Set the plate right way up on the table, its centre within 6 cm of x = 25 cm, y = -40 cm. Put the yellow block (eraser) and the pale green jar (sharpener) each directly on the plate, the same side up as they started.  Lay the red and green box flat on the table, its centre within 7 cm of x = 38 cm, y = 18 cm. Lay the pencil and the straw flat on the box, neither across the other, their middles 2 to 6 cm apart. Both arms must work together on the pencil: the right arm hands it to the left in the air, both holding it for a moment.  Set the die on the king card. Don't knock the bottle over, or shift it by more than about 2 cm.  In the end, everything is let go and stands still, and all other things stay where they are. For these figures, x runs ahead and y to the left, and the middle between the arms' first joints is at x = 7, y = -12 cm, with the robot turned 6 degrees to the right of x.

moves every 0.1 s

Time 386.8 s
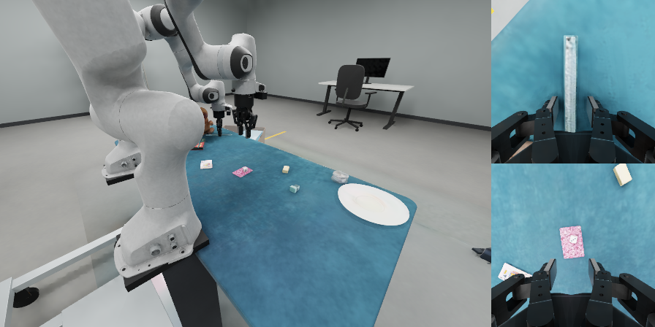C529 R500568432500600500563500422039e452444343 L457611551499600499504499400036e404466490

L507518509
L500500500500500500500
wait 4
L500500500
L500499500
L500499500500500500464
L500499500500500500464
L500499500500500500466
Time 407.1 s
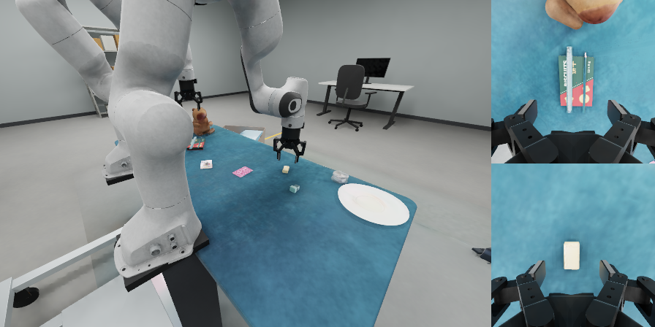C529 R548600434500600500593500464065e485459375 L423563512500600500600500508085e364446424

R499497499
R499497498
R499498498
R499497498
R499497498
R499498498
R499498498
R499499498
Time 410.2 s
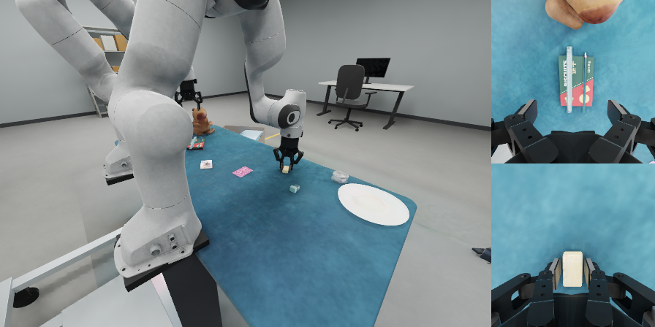C529 R548610435499600501593501464026e491464380 L423563512500600500600500508085e364446424

R499497499499500499469
R499496499499500499477
R499496499499500500478
R499497498500500500478
R499497498
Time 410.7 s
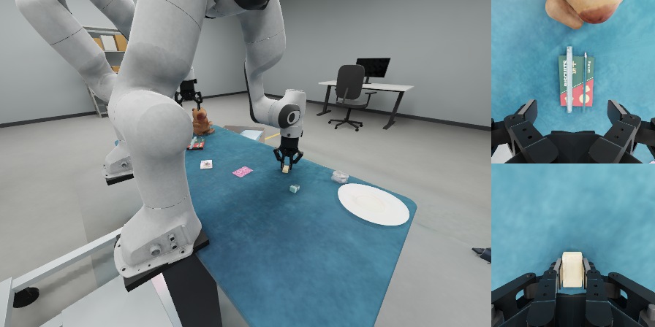C529 R548610435500600500594500465022e490464379 L423563512500600499600500508085e364446424

R499497498
R499497498
R499497498
R499484497
R499471497
R512457485
R524448473
R543459455
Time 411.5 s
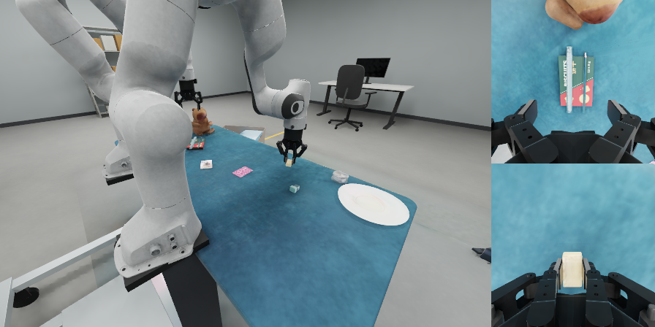C529 R553599433500600500593500463022e488460375 L423563512500600500600500508085e364446424

R557474442
R566490435
R569502436
R569507441
R569510446
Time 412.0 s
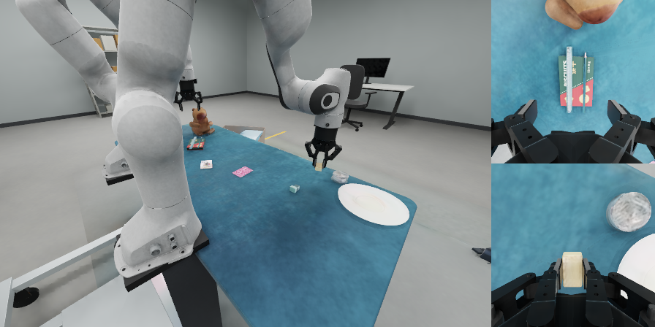C529 R577592407502600499593498463022e492459365 L423563512500600500600500508085e364446424

R571512449
R572513450501498502490
R573513450501498502490
R574513450502498502490
R569517455502498502490
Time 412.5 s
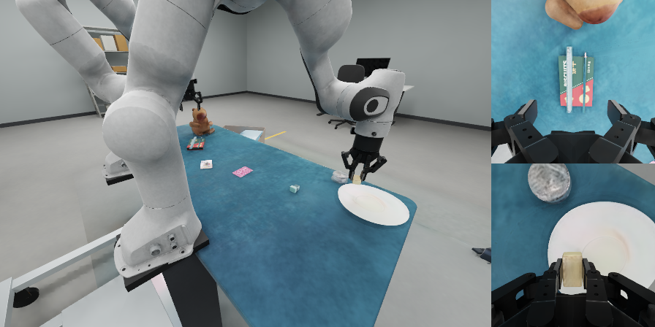C529 R602592384502600498593497463022e504466360 L423563512500600500600500508085e364446424

R565521459503498502490
R549533474503498502490
R535543486503498502490
R521543499503498502490
R512538506503498502490
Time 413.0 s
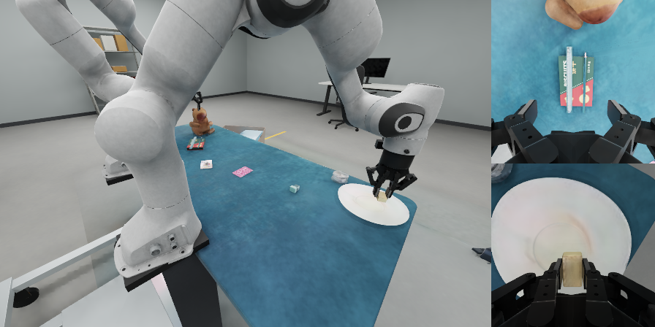C529 R615599373501600497593498462022e514476357 L423563512500600500600500508085e364446424

R509529508503498501490
R508522508504498500490
R508515508504498499490
R507511507504498499490
R507509507504498499490
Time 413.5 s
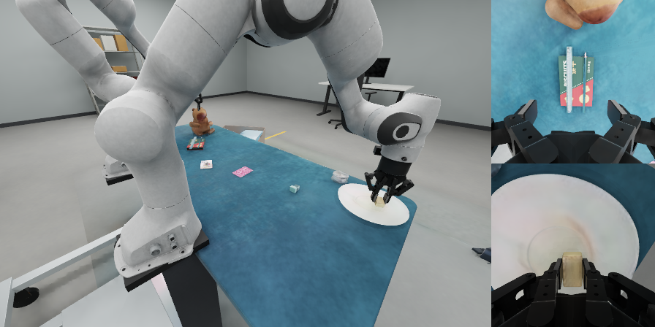C529 R616605373499600497593499462022e517480358 L423563512500600500600500508085e364446424

R506509506504498500490
R506509506504498500490
R506509506504498500490
R506509505503498500490
R505507503
